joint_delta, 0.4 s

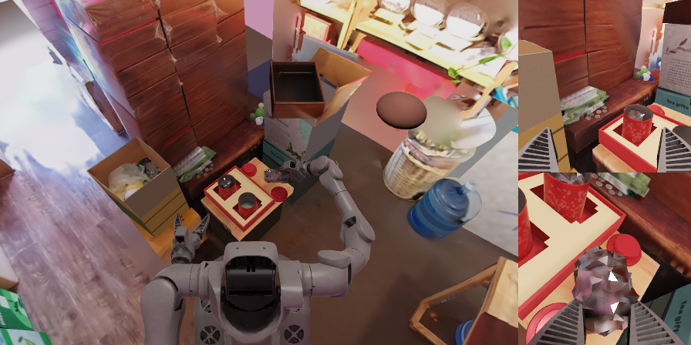R joints -14 -41 -36 -79 -4 -14 62, 652 -139 137, 35 55 -76, 94 -17 31, 51. L joints 127 -3 -8 -163 -6 16 -6, 345 255 276, 94 -1 -34, -1 -100 1, 119. Camera -191 -8 1383, 57 -2 -82, -1 -100 1

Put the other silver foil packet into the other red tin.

R548416378257301642485497
